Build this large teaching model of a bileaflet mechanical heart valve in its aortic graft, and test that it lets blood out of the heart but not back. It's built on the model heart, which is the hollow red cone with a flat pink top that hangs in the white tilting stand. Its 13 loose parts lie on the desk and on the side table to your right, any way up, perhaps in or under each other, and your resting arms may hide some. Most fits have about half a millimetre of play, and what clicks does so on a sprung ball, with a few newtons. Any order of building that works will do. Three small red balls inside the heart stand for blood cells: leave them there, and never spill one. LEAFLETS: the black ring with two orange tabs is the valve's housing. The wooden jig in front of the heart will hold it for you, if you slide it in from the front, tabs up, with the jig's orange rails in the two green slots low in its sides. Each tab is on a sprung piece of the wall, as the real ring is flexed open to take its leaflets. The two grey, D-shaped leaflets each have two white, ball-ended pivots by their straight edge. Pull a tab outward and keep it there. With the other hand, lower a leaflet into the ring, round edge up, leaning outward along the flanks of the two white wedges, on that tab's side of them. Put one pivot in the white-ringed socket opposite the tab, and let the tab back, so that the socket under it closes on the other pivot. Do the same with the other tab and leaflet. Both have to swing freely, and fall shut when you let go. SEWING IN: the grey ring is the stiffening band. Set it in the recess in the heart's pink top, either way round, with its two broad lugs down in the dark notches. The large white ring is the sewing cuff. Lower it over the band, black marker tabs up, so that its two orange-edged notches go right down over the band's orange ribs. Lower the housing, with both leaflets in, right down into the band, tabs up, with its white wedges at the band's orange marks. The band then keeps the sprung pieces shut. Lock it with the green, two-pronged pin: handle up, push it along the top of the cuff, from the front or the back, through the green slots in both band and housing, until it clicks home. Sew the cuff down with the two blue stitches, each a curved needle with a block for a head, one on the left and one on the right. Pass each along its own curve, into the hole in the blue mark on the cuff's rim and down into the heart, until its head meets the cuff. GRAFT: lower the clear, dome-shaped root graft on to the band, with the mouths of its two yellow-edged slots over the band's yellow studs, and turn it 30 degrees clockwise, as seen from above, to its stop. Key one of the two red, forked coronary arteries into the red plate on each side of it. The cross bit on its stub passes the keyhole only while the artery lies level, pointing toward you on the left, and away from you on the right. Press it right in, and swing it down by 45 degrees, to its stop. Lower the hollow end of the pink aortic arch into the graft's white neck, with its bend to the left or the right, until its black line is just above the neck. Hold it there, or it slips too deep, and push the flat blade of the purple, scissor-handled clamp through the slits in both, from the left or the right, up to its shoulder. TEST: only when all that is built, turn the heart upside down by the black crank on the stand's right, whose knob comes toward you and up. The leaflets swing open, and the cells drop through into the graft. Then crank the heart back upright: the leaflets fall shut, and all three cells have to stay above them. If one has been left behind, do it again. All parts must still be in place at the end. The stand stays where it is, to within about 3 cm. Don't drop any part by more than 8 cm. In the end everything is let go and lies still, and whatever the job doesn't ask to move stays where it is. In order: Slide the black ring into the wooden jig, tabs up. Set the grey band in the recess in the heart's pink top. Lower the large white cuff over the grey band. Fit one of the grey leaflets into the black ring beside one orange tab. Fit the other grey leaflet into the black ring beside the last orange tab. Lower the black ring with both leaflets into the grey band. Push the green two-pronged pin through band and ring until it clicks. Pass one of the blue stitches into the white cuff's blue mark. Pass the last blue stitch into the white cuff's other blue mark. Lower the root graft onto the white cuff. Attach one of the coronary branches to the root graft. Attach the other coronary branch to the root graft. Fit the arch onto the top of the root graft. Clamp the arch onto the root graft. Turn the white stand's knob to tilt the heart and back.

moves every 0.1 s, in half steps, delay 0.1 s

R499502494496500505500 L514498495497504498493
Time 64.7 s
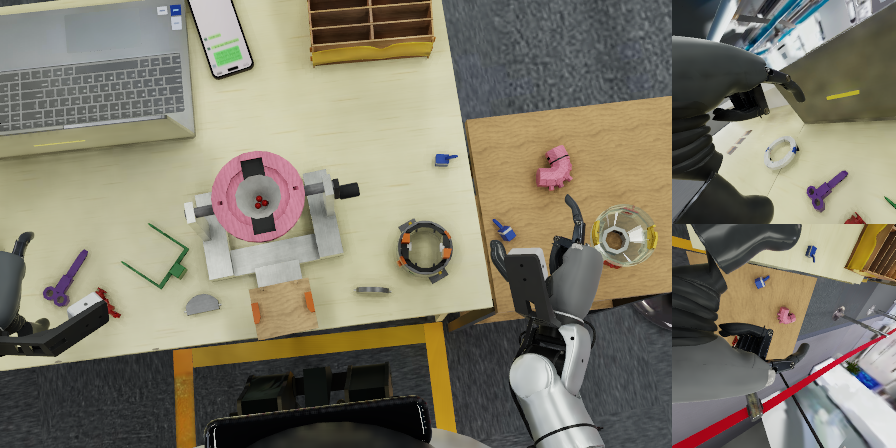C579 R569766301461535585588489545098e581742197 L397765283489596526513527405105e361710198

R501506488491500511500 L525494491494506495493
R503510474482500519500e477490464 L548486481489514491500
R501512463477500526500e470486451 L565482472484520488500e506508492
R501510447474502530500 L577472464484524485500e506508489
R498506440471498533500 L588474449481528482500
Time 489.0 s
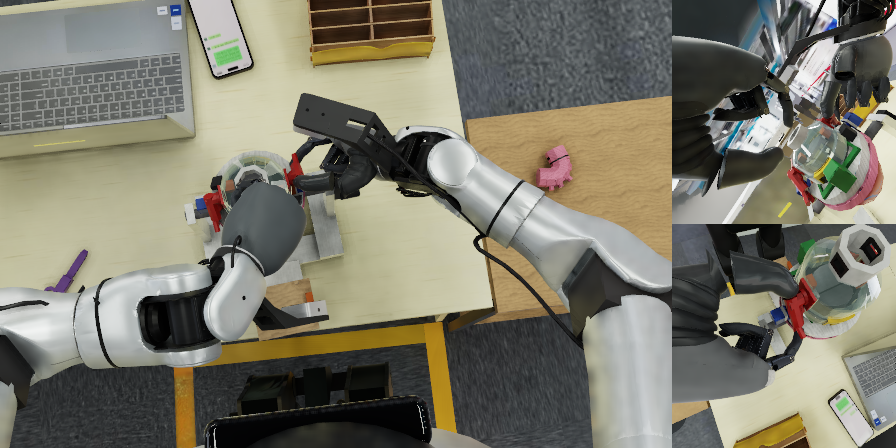C579 R489756317419538456495571570040e579723273 L477740298462577551434515427028e405715256

R501500498500504500490
R502500497500508500490
R502502494500508500490
R501502493500508500490
R502500494500508500490
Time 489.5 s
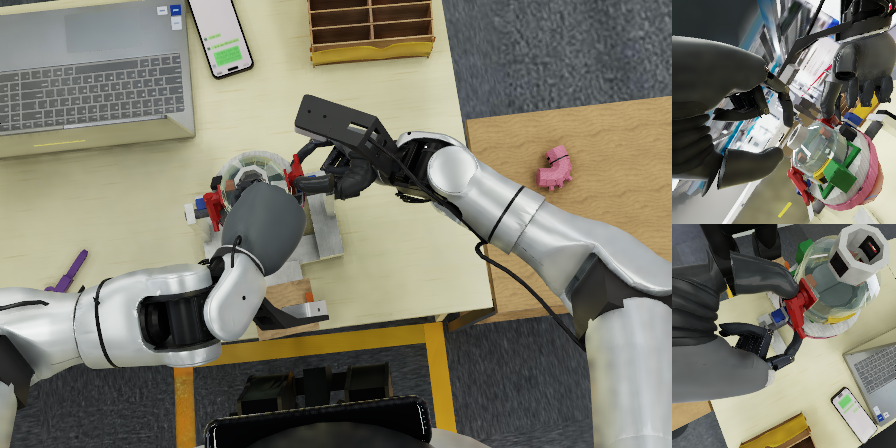C579 R489756317417538460499571570040e580723272 L477740298462577551434515427028e405715256

R501500493500508500490e513496500
R501500496e509494505
hold
hold
hold
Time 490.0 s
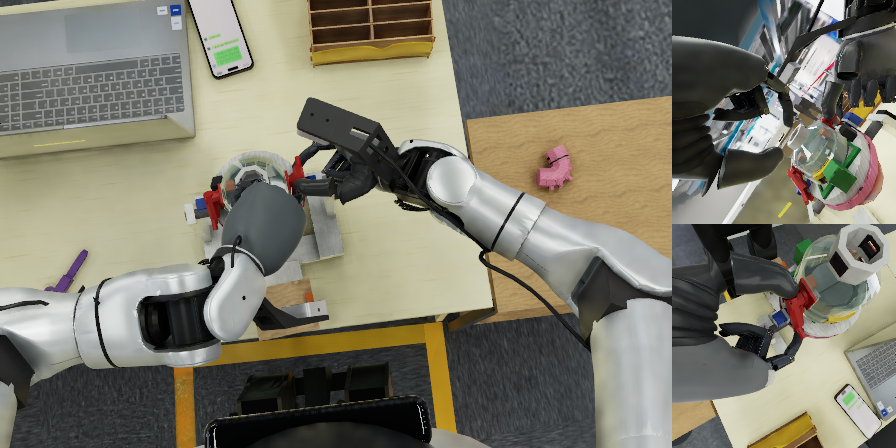C579 R489757316415538463502571570040e582723271 L477740298462577551434515427028e405715256

R500500497500500500514
hold
hold
R498500499500500500493
R498500499500500500491
hold
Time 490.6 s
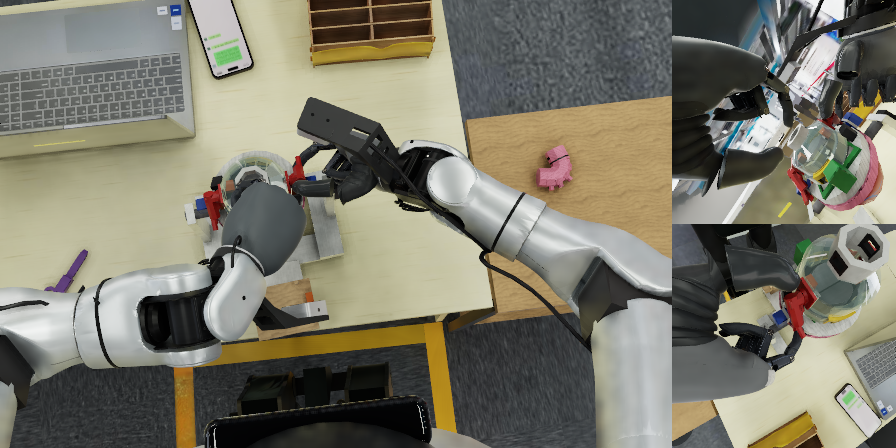C579 R489756316415538464502571570047e582723271 L477740298462577551434515427028e405715256

hold
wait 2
R499506504500500500513
R498512509500500500513
R508510509498500499506
R519506508
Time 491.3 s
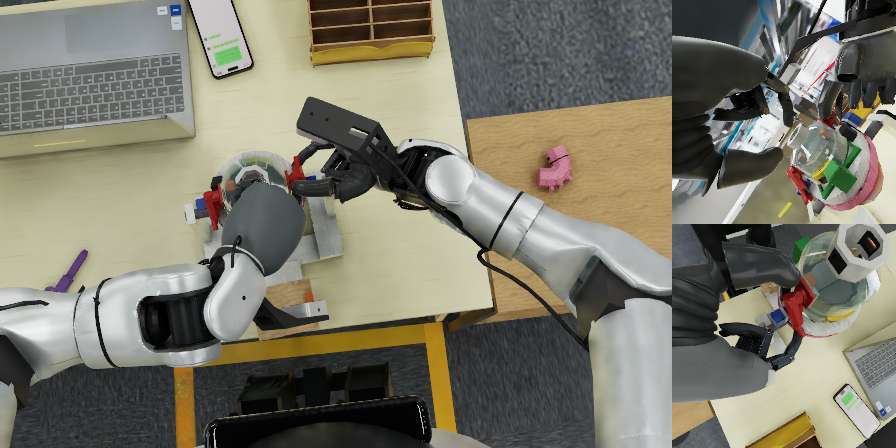C579 R489757316415538463501571570052e582723272 L477740298462577551434515427028e405715256

R528502509
R530500511
R535490517
R540482524
R536484523
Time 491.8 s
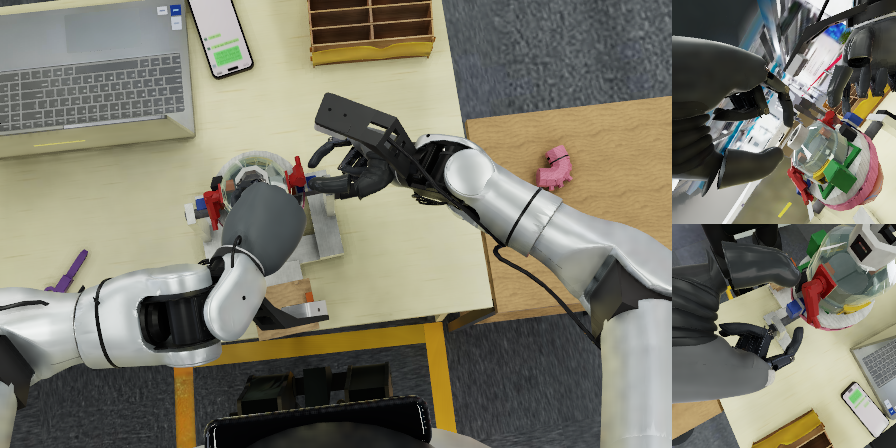C579 R496757318416538462501572569053e585722271 L477740298462577551434515427028e405715256

R529488518
R514494511
R507496508
R503498505
R502498507
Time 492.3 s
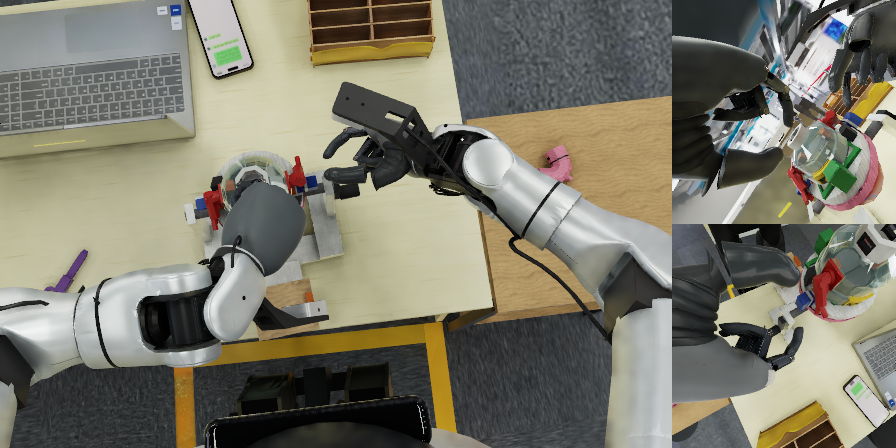C579 R500755320416538463502572570053e589720271 L477740298462577551434515427028e405715256

R502500507
R502500507
R502500504
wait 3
R509510505509498495500 L508504493495504493500
R516518505516494490500 L518510486490506487500
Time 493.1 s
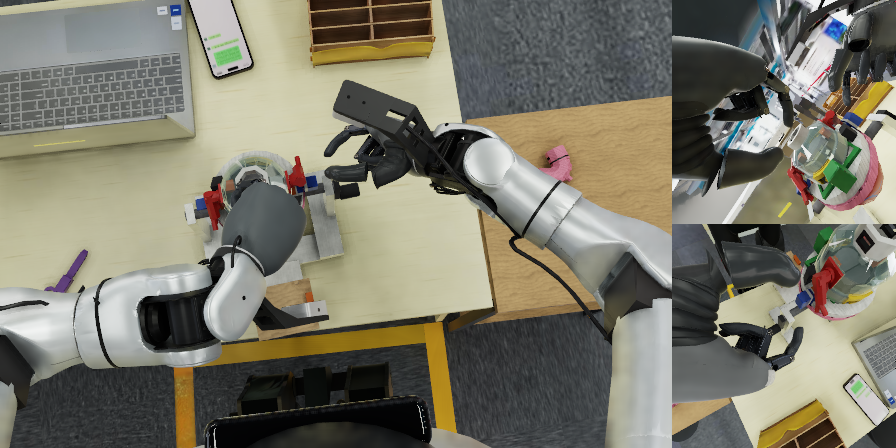C579 R500755321416539464502570571053e589720272 L477740297463578550433515427028e405716256

R533540506526490477500 L531514476480508474506
R547556511535486469500 L546518467471510462506e504544460
R563570514536482460500 L550514463471512457507e507552449
R571576513537480453500 L555514452467514451506
R581576510534480450500e513508487 L552498460471512447507
